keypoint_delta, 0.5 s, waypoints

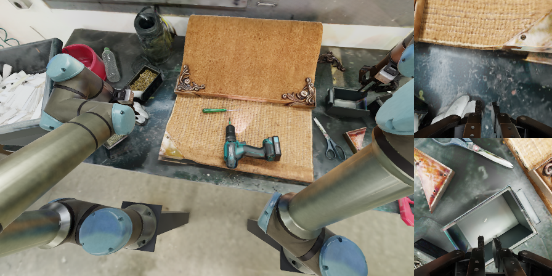R 585 636 443, 1 100 2, -70 -1 71, 14. L -332 641 361, 17 98 9, -4 10 -99, 15. Camera 767, -5 93 37, 100 6 0

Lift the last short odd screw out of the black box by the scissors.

R500500500503500497497500503 L583469496559480535591459507
